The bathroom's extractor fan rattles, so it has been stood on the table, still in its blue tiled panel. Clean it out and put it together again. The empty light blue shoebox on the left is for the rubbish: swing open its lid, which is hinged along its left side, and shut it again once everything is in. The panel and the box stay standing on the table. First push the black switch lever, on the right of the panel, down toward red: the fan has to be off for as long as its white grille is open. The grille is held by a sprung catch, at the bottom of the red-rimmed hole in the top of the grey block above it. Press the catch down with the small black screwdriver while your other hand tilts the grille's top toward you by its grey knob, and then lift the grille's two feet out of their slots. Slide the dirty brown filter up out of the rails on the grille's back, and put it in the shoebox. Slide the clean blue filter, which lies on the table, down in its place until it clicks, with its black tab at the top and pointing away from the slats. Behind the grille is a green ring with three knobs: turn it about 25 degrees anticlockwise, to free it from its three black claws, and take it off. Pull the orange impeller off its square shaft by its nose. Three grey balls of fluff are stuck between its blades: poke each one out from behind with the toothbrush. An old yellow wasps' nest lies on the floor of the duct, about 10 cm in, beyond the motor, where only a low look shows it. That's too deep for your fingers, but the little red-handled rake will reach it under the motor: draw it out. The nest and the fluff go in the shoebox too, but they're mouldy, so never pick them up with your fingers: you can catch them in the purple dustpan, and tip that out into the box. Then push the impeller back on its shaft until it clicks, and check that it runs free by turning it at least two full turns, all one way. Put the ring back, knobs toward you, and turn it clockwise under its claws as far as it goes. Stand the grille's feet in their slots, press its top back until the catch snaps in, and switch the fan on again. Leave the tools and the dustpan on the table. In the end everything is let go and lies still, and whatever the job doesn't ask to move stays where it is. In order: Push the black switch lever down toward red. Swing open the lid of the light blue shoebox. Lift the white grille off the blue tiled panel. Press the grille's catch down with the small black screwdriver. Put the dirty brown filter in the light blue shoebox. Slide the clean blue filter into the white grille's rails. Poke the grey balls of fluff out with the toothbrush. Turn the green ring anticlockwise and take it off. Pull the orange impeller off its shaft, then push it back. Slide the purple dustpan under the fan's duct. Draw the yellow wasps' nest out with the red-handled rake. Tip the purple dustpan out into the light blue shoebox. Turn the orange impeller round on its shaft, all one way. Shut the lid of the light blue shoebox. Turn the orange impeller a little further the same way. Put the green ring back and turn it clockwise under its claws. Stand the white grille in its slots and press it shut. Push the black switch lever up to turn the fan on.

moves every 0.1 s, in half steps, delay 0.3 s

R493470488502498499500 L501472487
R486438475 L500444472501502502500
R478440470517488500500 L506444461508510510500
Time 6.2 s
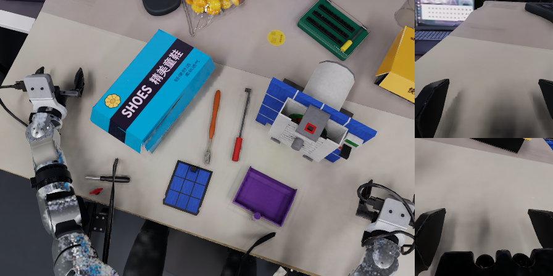C573 R600695283544536582590474464084e553685209 L414696351500523597600500500083e433674264

R472462472530480501500 L512462459513518516500
R468476474539476506500 L508486454518522525500
R466466474542476509500 L509498451519524527500
R460460475540480519500 L512502448521524531500
R454456475536482527500 L514502447521524531500
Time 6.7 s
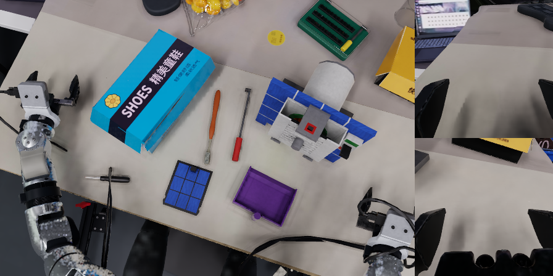C573 R596689278537529588592477469084e551686203 L414691344505521598599510493083e428677254

R440448489528484532460 L518498448518522530484
R429448500518488536460 L519496450518522530484
R441464504508492531460 L513496463512514521491
R441476519498496527460 L514490469512512519500
R440480534492500523462 L513492467509512518500
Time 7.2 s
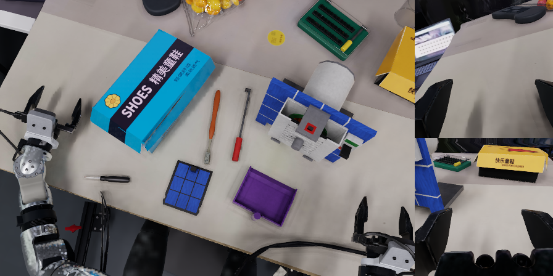C573 R586680274522510597598500478061e546689198 L419692333521512597591533476073e426680245

R427482544487502522478 L517490461510514520500
R443496531488500518500 L511492472509508512500
R444506533484506508500 L513490473510508513500
R443508541482512503500 L514488471508510516500
R429502555481514501500 L518486463510512520500
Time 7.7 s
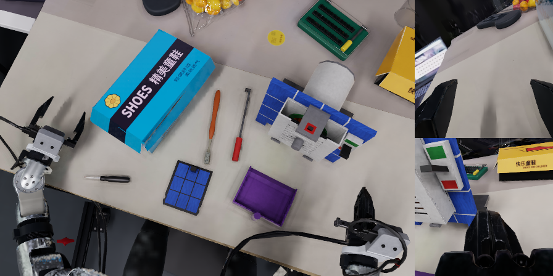C573 R574673280521514597596517477000e544690206 L424691326531508595582548469068e425681239

R452506536484510498500 L509488473507506512500
R459508527487518490500e476500533 L517484467511508517500
R457502527493526481500e469504521 L525482458511514524500
R446482527504528477500 L535478448514518531500
R455470516509530473500 L535476448517520532500
